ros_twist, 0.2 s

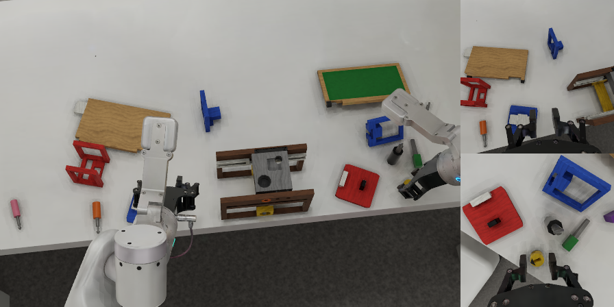R 534 -260 35, 21 16 -96, 62 -79 0, 31. L 539 141 137, 67 -11 -74, -17 -99 0, 22. Camera 193 89 1060, 38 -5 -92, -12 -99 0

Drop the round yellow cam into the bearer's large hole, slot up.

right_twist: {linear: {x: 0.004, y: 0.007, z: -0.031}, angular: {x: 0.00, y: 0.00, z: 0.00}}
right_gripper: {position: 0.031}
left_twist: {linear: {x: 0.000, y: 0.000, z: 0.000}, angular: {x: 0.00, y: 0.00, z: 0.00}}
left_gripper: {position: 0.022}
